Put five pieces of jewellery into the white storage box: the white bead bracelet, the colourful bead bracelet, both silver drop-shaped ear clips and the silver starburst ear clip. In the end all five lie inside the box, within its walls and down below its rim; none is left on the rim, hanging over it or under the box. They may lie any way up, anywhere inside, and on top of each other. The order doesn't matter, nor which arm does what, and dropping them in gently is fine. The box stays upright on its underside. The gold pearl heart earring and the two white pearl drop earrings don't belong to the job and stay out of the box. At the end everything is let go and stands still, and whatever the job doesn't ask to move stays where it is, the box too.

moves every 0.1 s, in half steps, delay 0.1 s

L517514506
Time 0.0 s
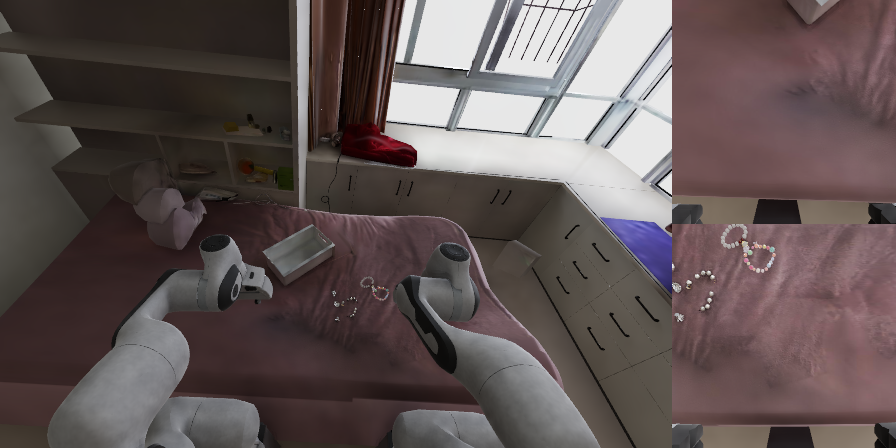C545 R574703363498600504600502497078e571621245 L434705365502600502600498501078e431621249

L534528511
L556544519
L573562523499500498500
L583574525
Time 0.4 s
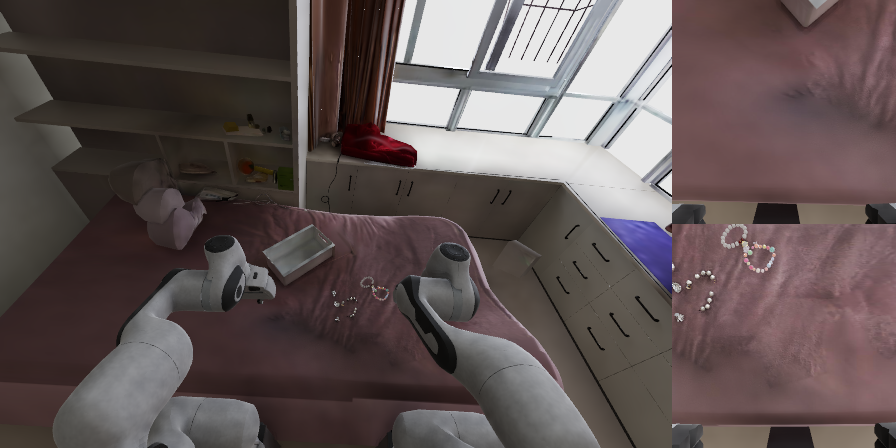C545 R574703363498600504600502497078e571621245 L438708367502600503600498500077e431620252

L584578526499500498500
L582578527
L581578526
L581576526498498497464
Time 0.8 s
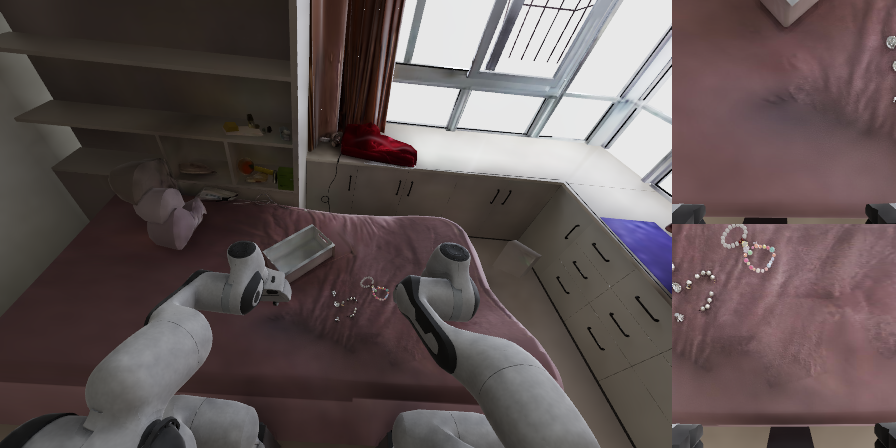C545 R574703363498600504600502497078e571621245 L449716371501600504600499498077e432617261

L581576526498498497464
L582576527498498497476
L583574529
L585572533496498497511
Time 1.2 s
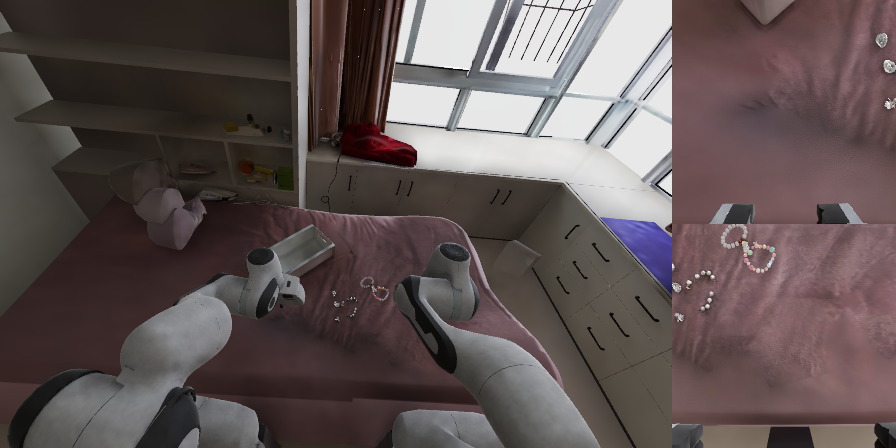C545 R574703363498600504600502497078e571621245 L459725373501600505600499497040e434615272

L586572534
L586574534495498496500
L586576534
L586576534498500497500
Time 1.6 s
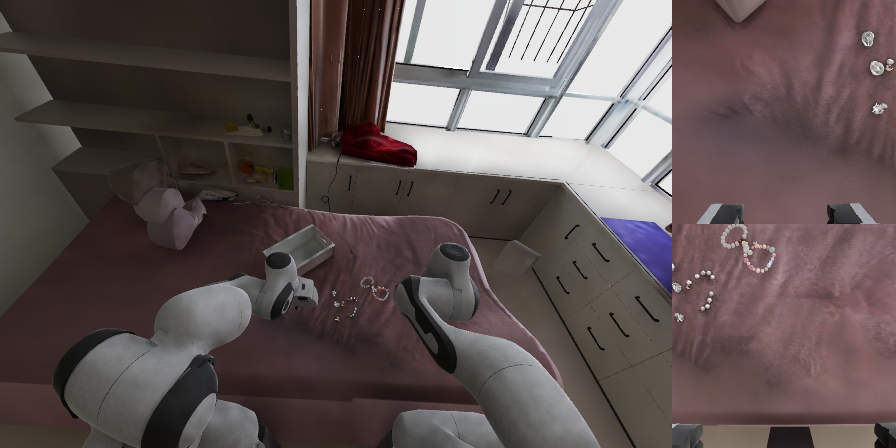C545 R574703363498600504600502497078e571621245 L470734377502600505600498497040e437614285

L585576533
L583576534
L583578534
L583578534
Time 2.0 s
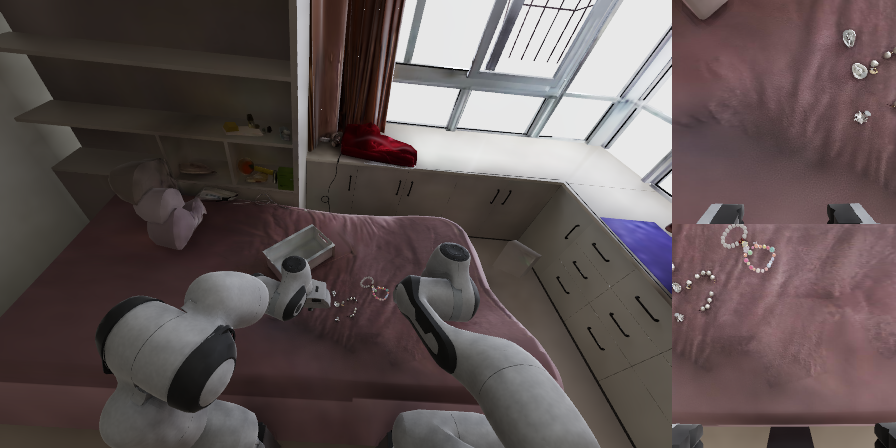C545 R574703363498600504600502497078e571621245 L480742380503600505600497496040e441616298

L584578535499500498500
L586580534
L585580533
L585582533
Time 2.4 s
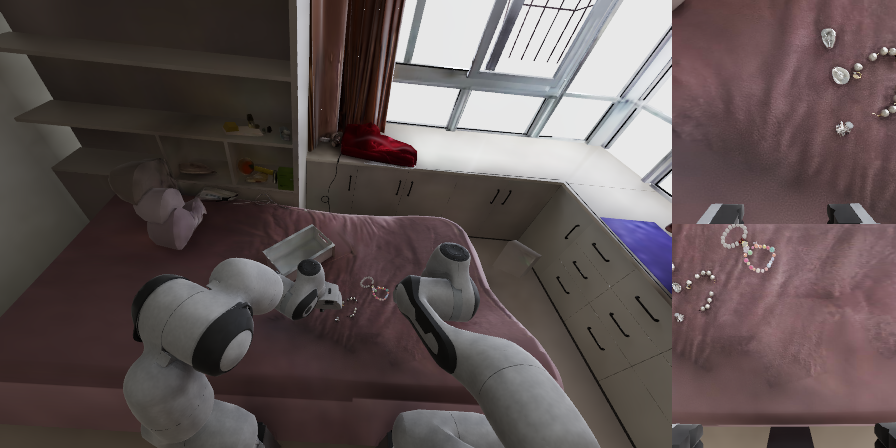C545 R574703363498600504600502497078e571621245 L491750384503600506600497495040e444620311

L580582533499500498500
L560564528
L551562526
L546558525
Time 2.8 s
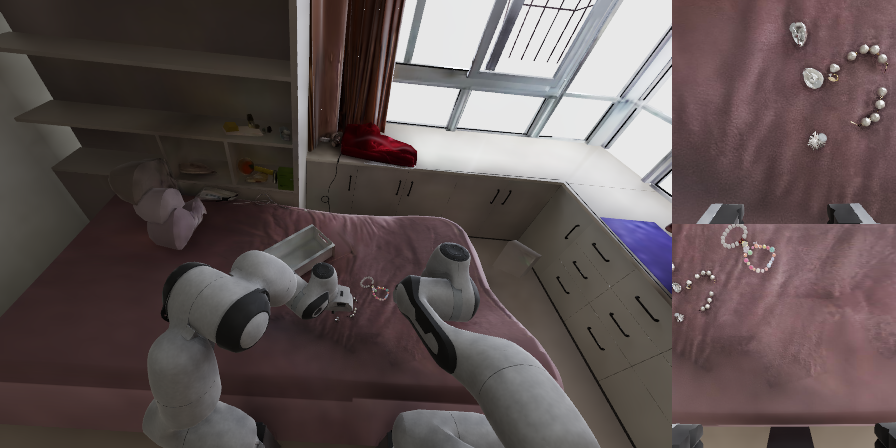C545 R574703363498600504600502497078e571621245 L501758386504600505600496494040e449625321

L543554524
L536546519
L532544516
L527544515501500502500
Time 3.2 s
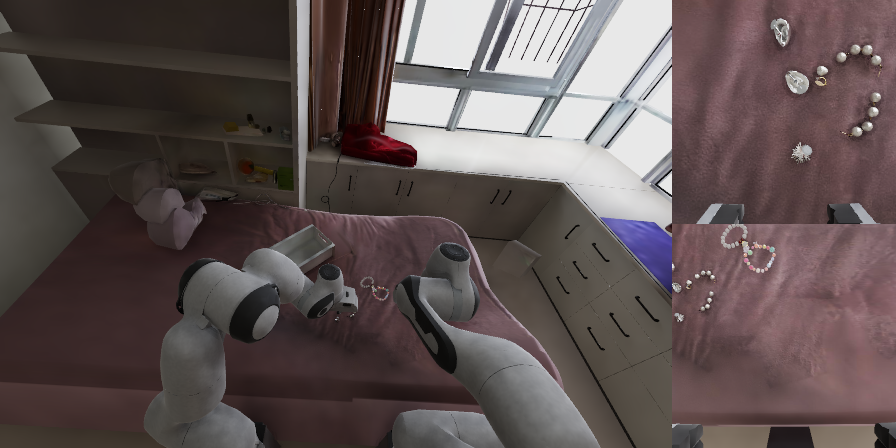C545 R574703363498600504600502497078e571621245 L505763388504600504600496494040e452629326

L521542513
L520540512
L518538511
L518536511
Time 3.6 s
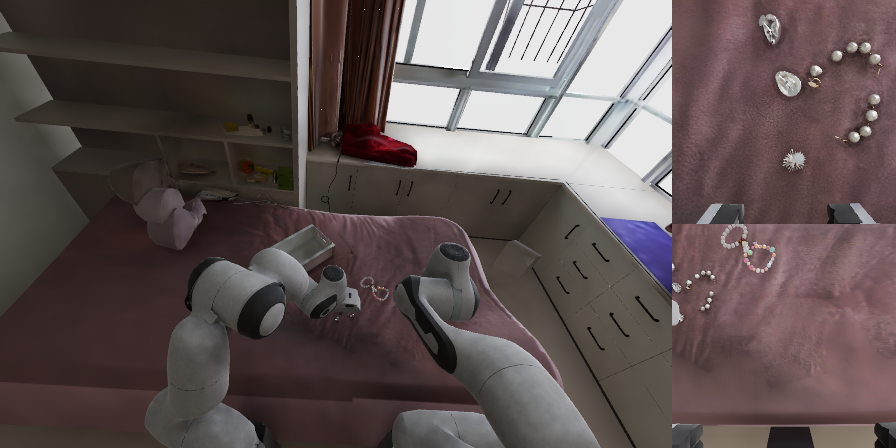C545 R574703363498600504600502497078e571621245 L507766389504600504600497494040e454632328

L518536511
L517534509
L514530508
L511524508
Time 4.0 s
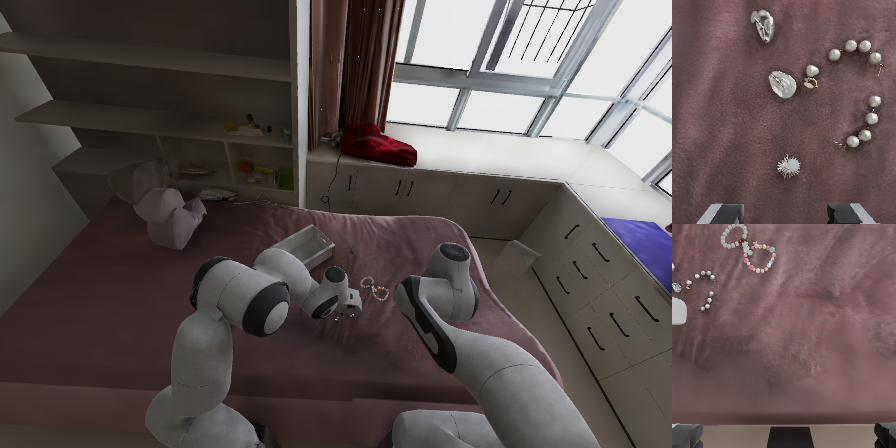C545 R574703363498600504600502497078e571621245 L509768390504600504600497494040e455633330

L508520507
L507518505
L506516506
L506518503
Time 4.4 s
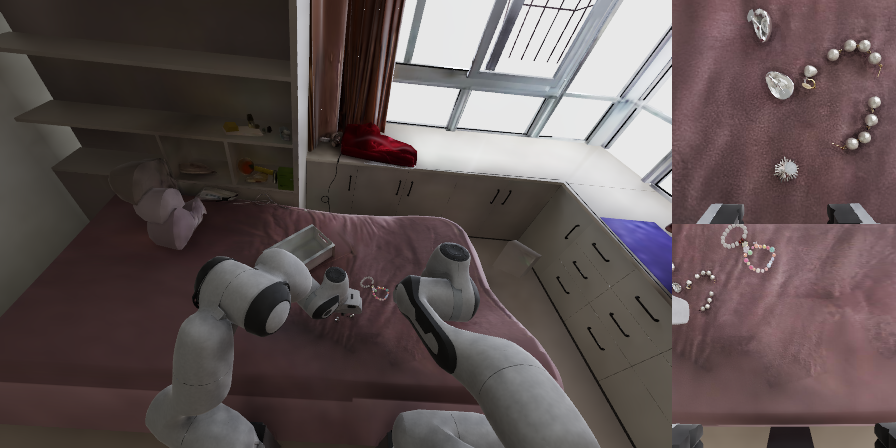C545 R574703363498600504600502497078e571621245 L509769390504600504600497494040e456634331

L506516503
L505512502
L504508503
hold
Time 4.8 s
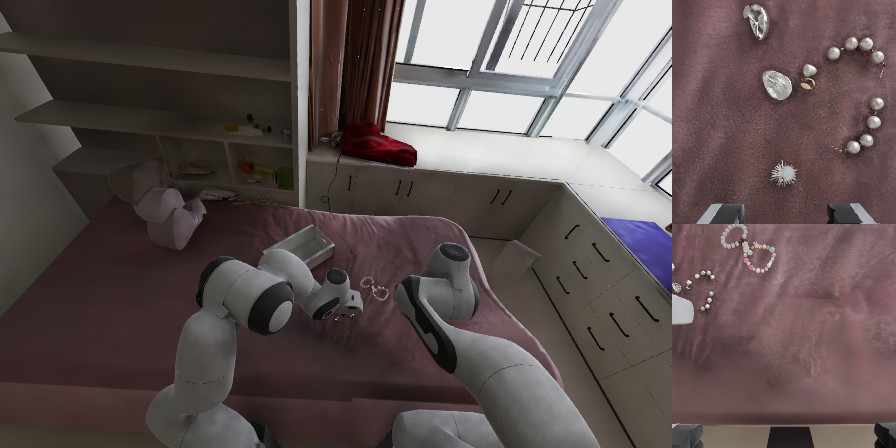C545 R574703363498600504600502497078e571621245 L510771390503600505600497494040e457635332

hold
L498496501
L497496499
L498496497
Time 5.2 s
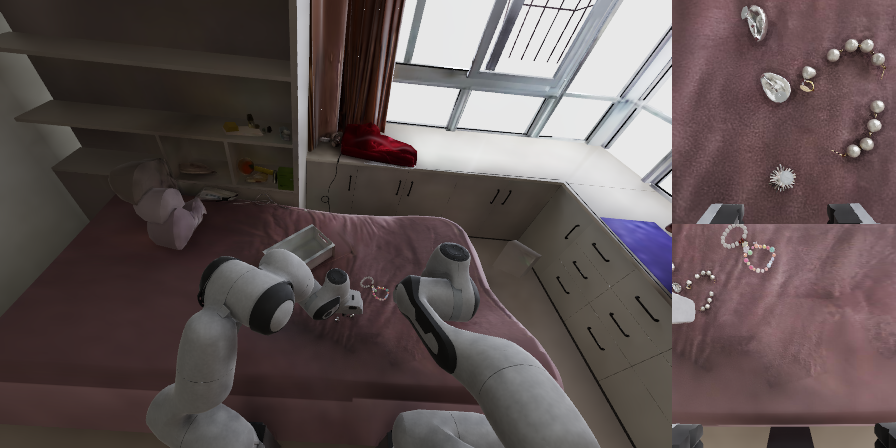C545 R574703363498600504600502497078e571621245 L510771391503600505600497494040e458636333

L498496497
L498496497
L498496497
L498496497
L498496497
L502514503
L506534510497500502500
L506534510
L506546510495500503500
L508552509493500504500
L508546509496500505500
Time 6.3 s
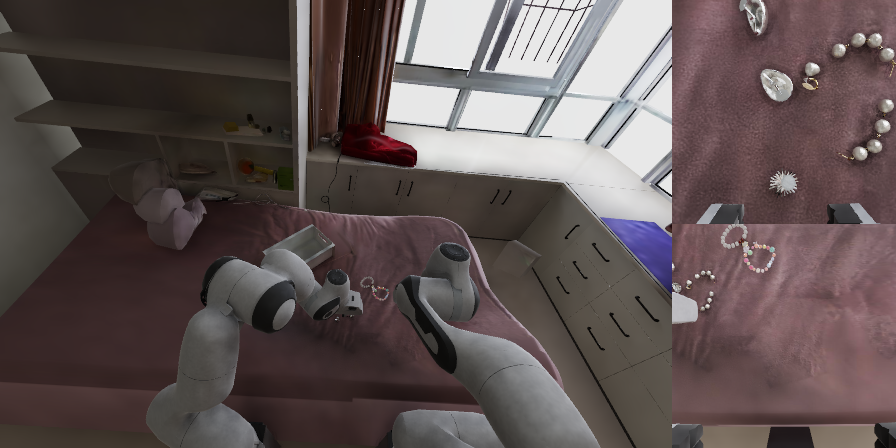C545 R574703363498600504600502497078e571621245 L510775391503600503600498495040e458638334

L508542509
L508538509496500505500
L507534508
L505532509
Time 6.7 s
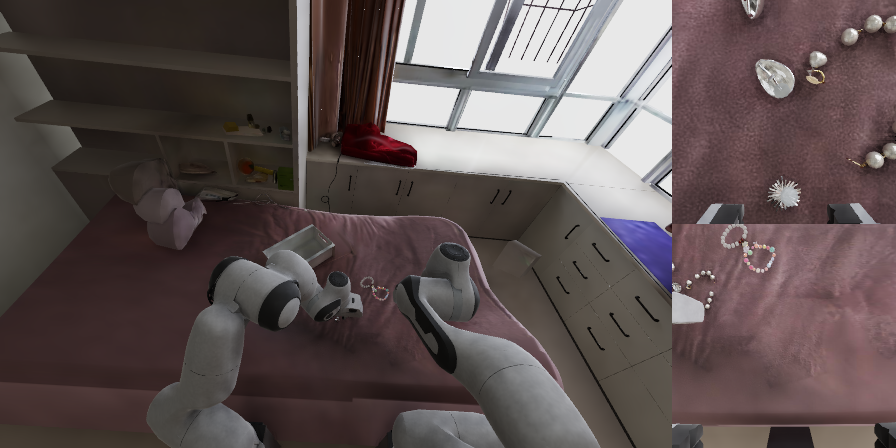C545 R574703363498600504600502497078e571621245 L510779391501600502600499494040e460641337

L504530507
L504528507
L503526505497500502500
L503524505
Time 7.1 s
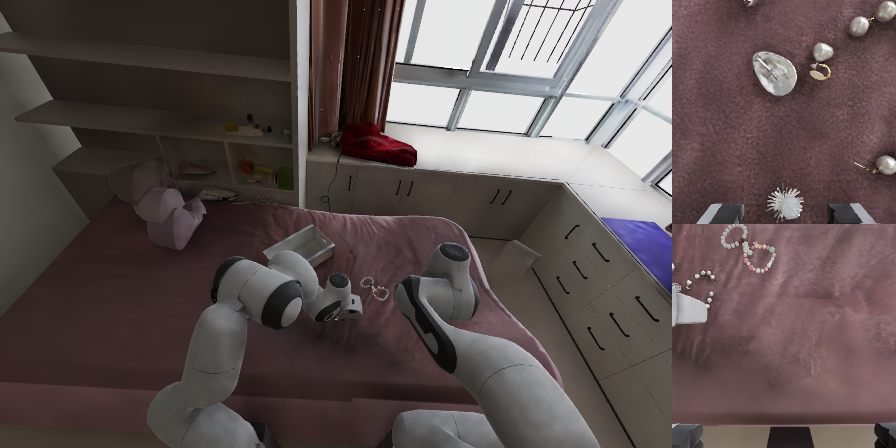C545 R574703363498600504600502497078e571621245 L510782391501600501600499494040e461643338

L502524503
L502522503
L502520503
L503516505
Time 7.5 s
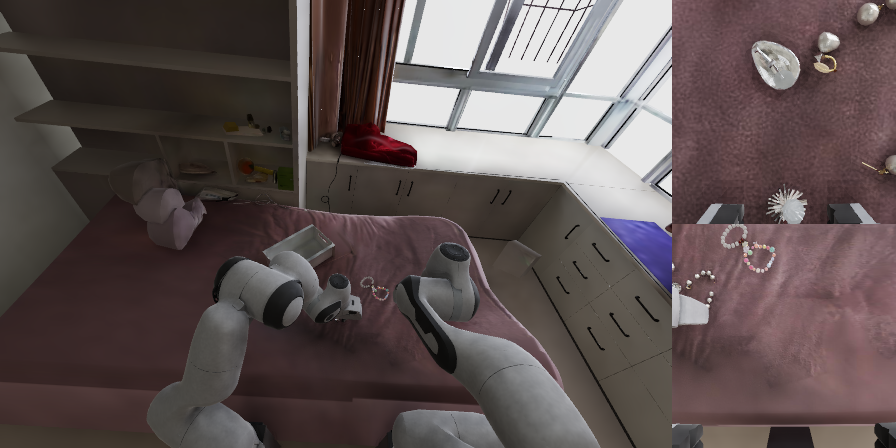C545 R574703363498600504600502497078e571621245 L510783390500600500600500494040e461644339

L503514505
L503512505
L504512507498500501495
L503512505498500501495
L503510505500500500495
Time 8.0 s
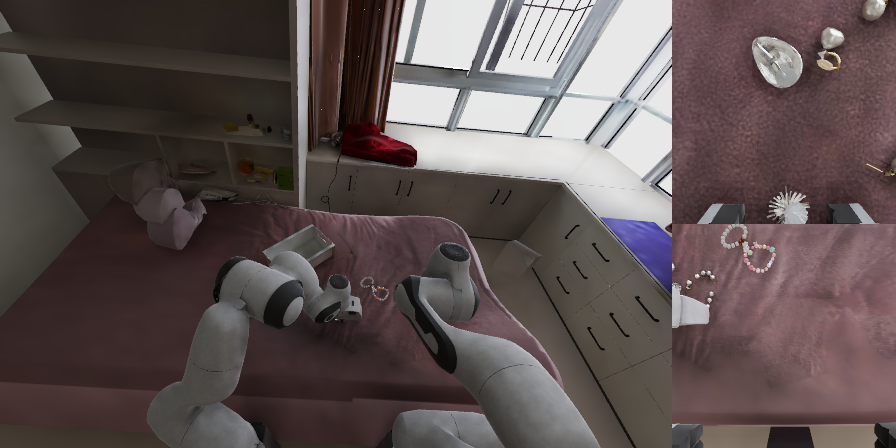C545 R574703363498600504600502497078e571621245 L510784391500600500600500495030e462644339

L501506502500500500495
L501502502501500502495
L500498500500500500495
L500496500500500500495
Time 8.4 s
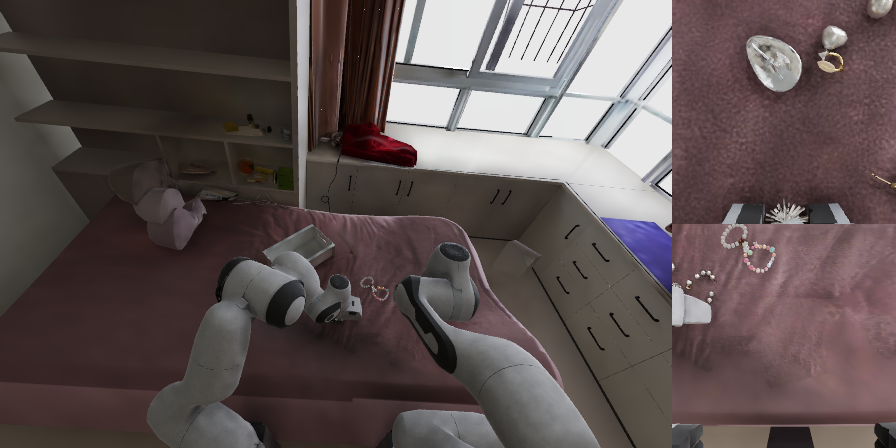C545 R574703363498600504600502497078e571621245 L510786391500600500600500494023e462645340

L499496498500500500495
L499496498500500500495
L499496498500500500495
L499496498500500500495
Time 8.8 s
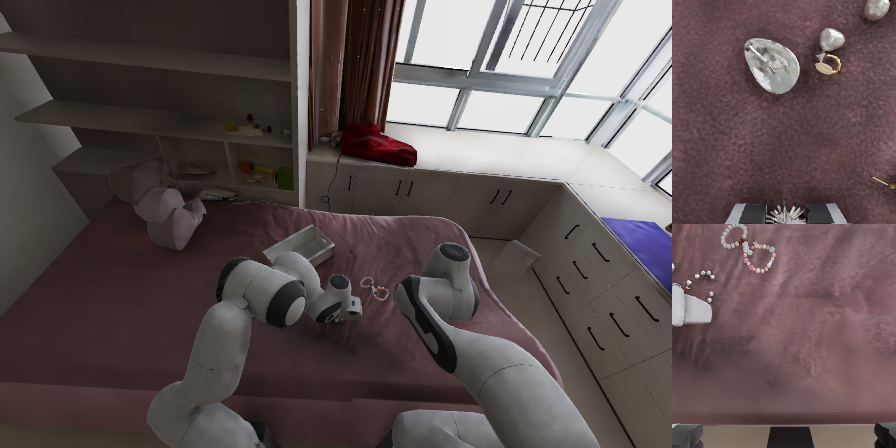C545 R574703363498600504600502497078e571621245 L510786391500600500600500494018e462646340

L499496498500500500495
L499496498500500500508
L499496498
L499496498
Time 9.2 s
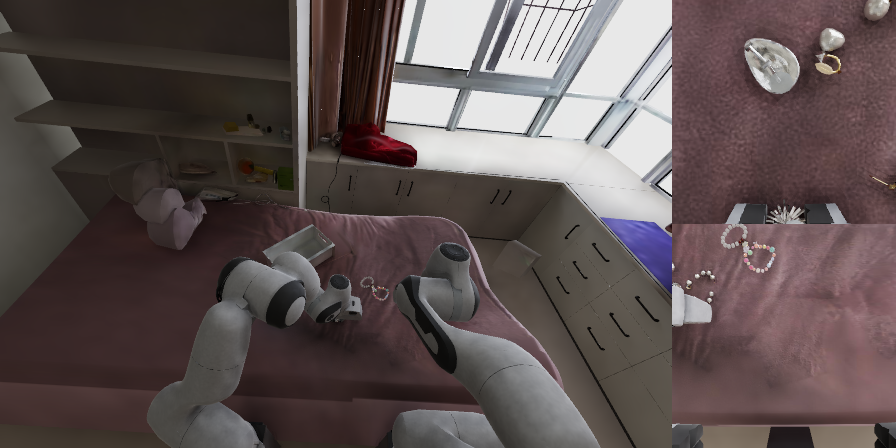C545 R574703363498600504600502497078e571621245 L510786391500600500600500494018e462645340

L499496498
L499496498
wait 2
L497480499
L497464499
L490442510498496501500
L480426518498492501500
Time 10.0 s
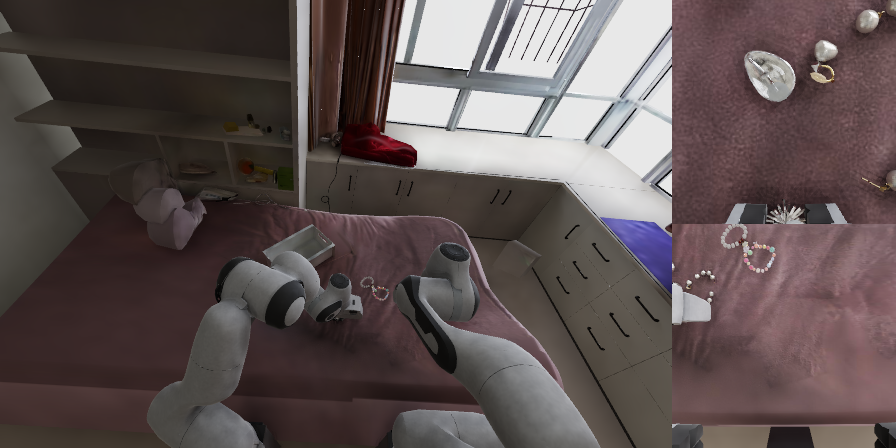C545 R574703363498600504600502497078e571621245 L511783393500600501600500494018e461644339

L466424533497486502500
L456426543496480500500
L450440551493478499500
L452450557493476499500
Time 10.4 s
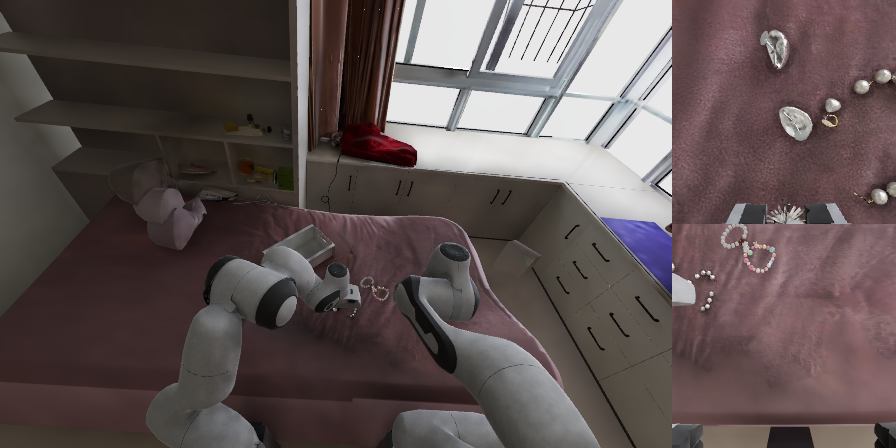C545 R574703363498600504600502497078e571621245 L506772400499600503600501502018e457639336

L456460561493478499500
L459468566492478498500
L461472570492480498500
L459474574494480497500
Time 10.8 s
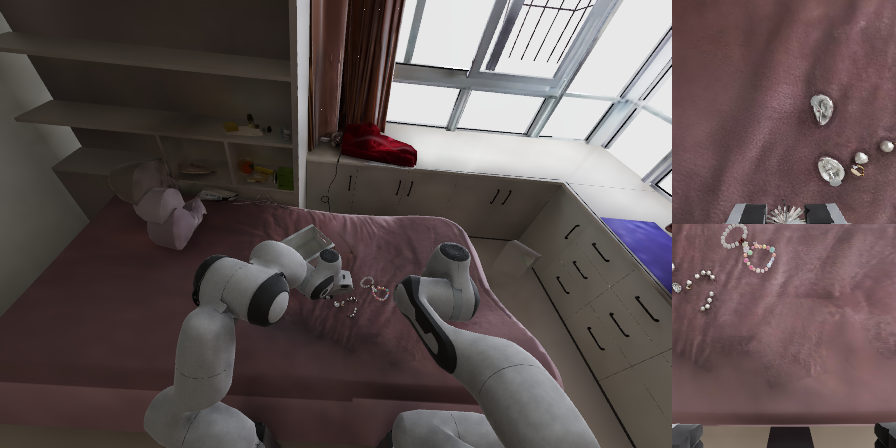C545 R574703363498600504600502497078e571621245 L498766410499600503599501514018e453637336

L458476576495480498500
L459478578494480497500
L461482577492480498500
L462486579492480498500
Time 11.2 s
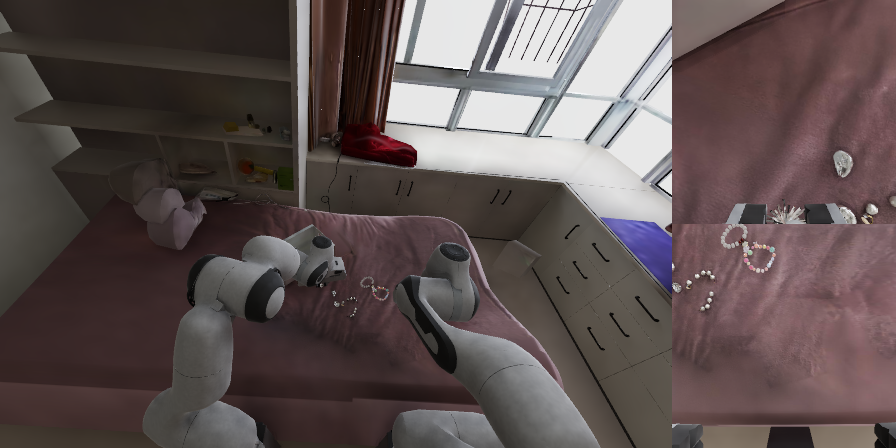C545 R574703363498600504600502497078e571621245 L491760421498600503597501524018e450637337

L464490582494480497500
L465492584494480497500
L465494584493478495500
L466494586493478495500
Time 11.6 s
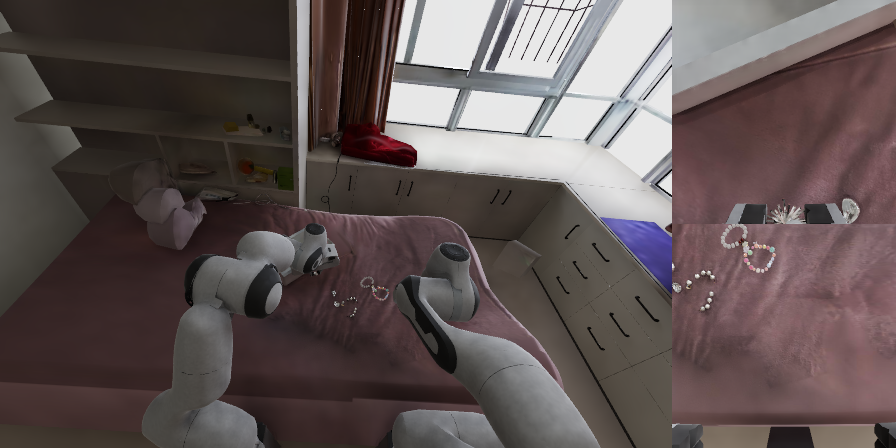C545 R574703363498600504600502497078e571621245 L484755432498600503594501533018e448639339

L466494586493476495500
L467494588493476495500
L465496589493476495500
L466500590493476495500
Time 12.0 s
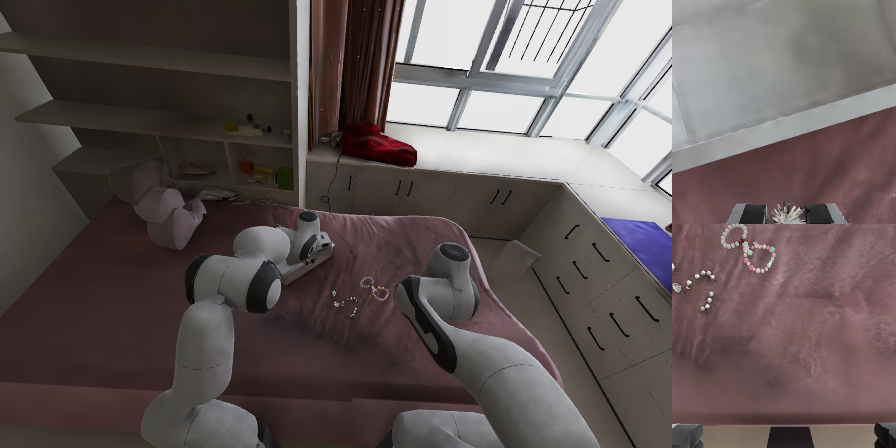C545 R574703363498600504600502497078e571621245 L477751443498600503590501543018e446643343

L466514590493476495500
L467526592494478494500
L468550587494478494500
L473568582494478494500
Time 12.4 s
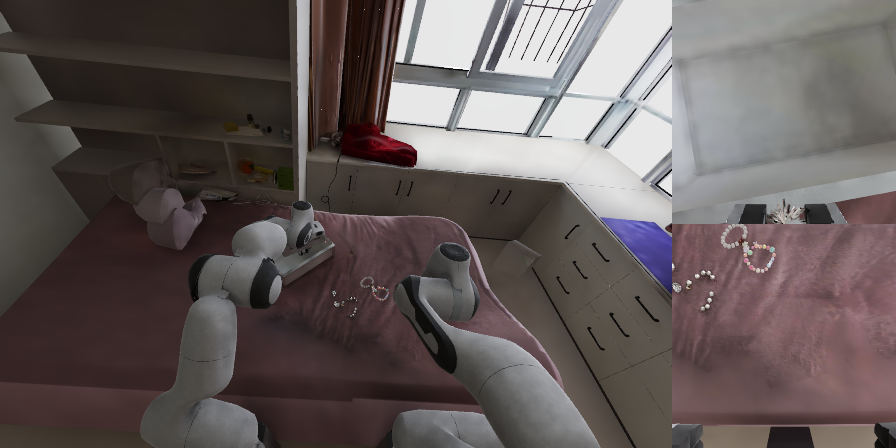C545 R574703363498600504600502497078e571621245 L470750455497600502585501553018e445649349

L479588569494476494500
L486600561494476494500
L494606547494480494500
L499602539494482494500
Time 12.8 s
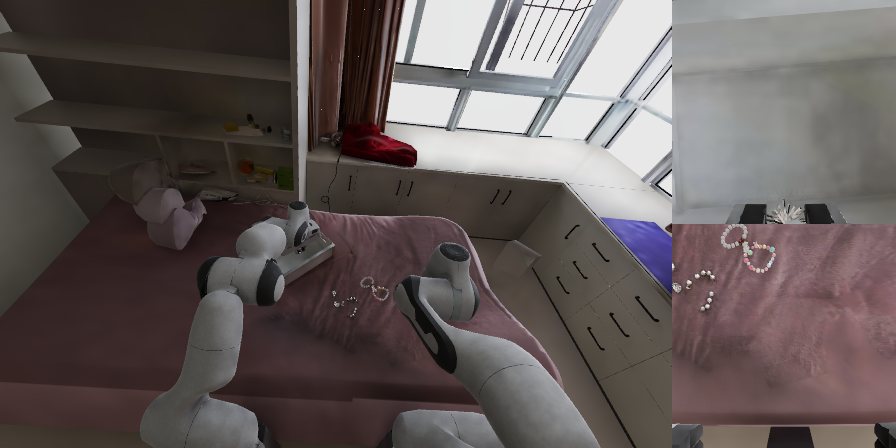C545 R574703363498600504600502497078e571621245 L465761462497600501579502561018e445659355

L503582530496488493500
L505570525498492492500
L506560522499494494500
L505552520499496494500
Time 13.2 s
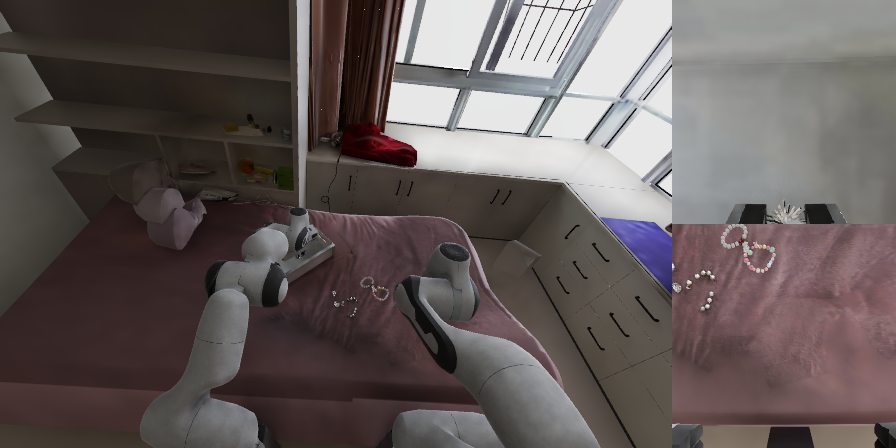C545 R574703363498600504600502497078e571621245 L465771464497600500576503565018e446668358

L504548519501496493500
L504540516501496493500
L504536516501498493500
L504534516502498495500
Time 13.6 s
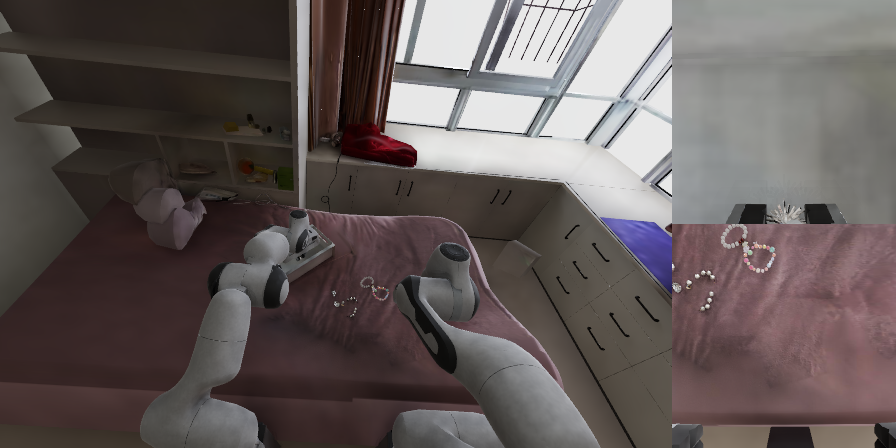C545 R574703363498600504600502497078e571621245 L465775464497600499576503565018e446671360

L504536516502498495500
L503538514502498495500
L503540514502498495500
L503536514502498495500
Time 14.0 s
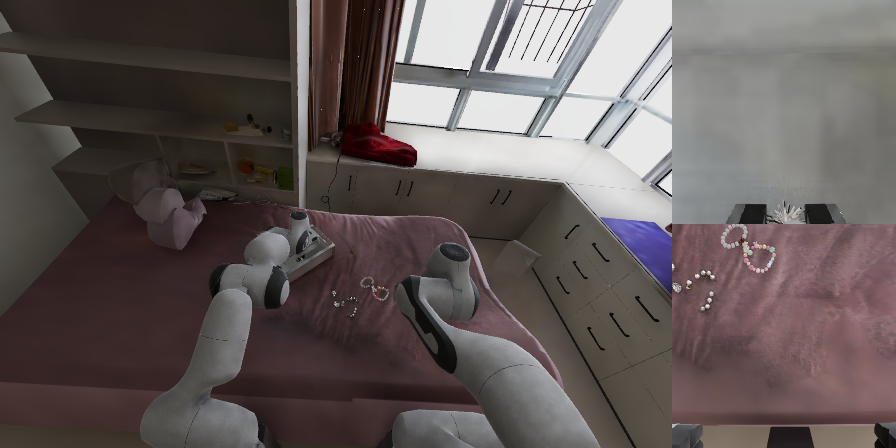C545 R574703363498600504600502497078e571621245 L465777464497600499576503565018e446673360

L505528513502498495517
L505522513503498494517
L505518513503498494512
L505518513502498495500
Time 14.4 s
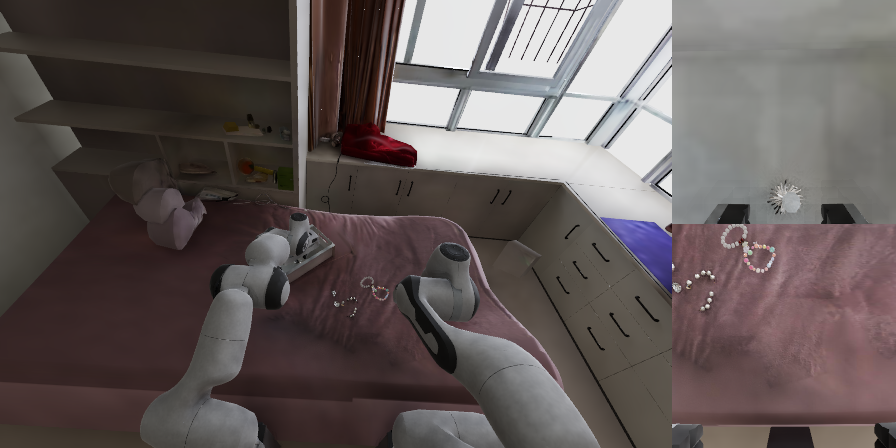C545 R574703363498600504600502497078e571621245 L465779465497600499576503565034e446674361

L504518511502498495500
L503518510
L502514508
L503508505
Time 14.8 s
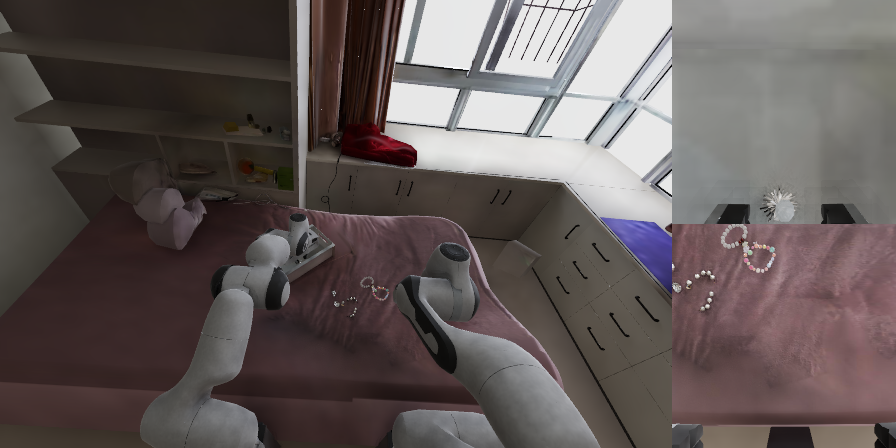C545 R574703363498600504600502497078e571621245 L465781466499600500575501567034e446676361

L502502503
hold
L500494500
L499496498
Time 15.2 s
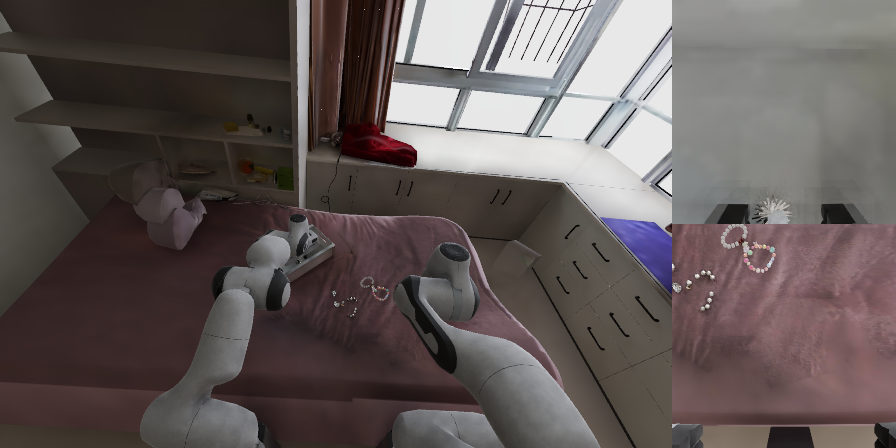C545 R574703363498600504600502497078e571621245 L466781467500600500575500566034e446678361

L500498496
L500498496
L500498496
L500498496
L498498497
L498498497
L498498497
L500498496
L500498496
L500474496
L500452496
L502424492
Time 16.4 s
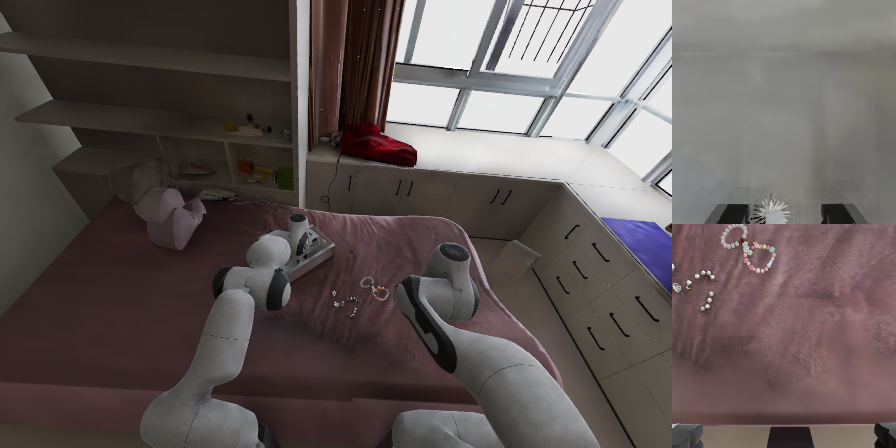C545 R574703363498600504600502497078e571621245 L466780467500600501575500566034e446676361

L504402486
L509392475
L514392464
L524402450496500500500
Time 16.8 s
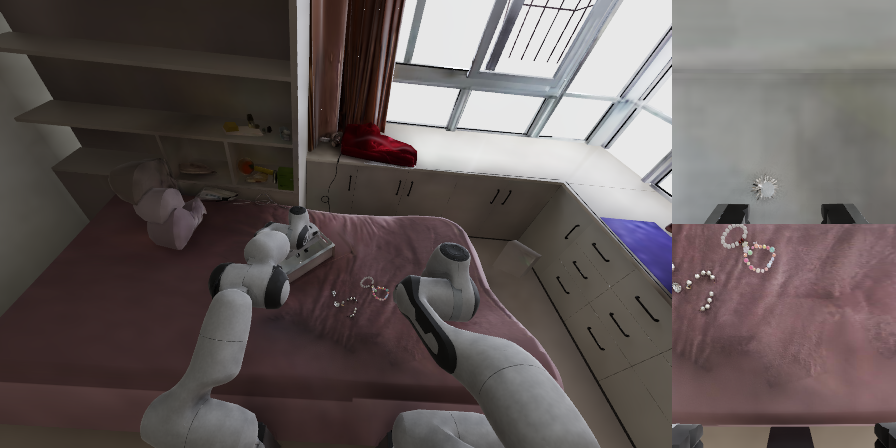C545 R574703363498600504600502497078e571621245 L467767468500600502576498565034e446669359

L531412437
L542432424497498499510
L550448413497496499510
L557470409498494501508
